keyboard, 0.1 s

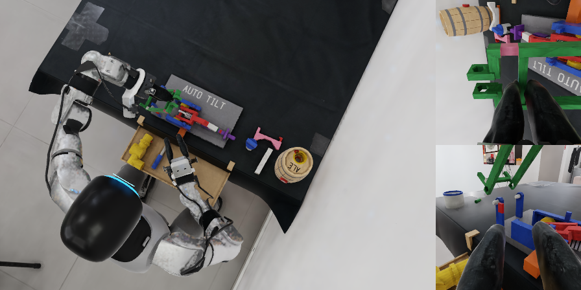R -125 1149 232, -30 -5 95, 95 0 30, 25. L -129 1045 320, 75 61 -25, -55 79 27, 7. Camera 1220, 0 98 19, 100 0 0

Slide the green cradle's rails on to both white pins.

L> s2 x7
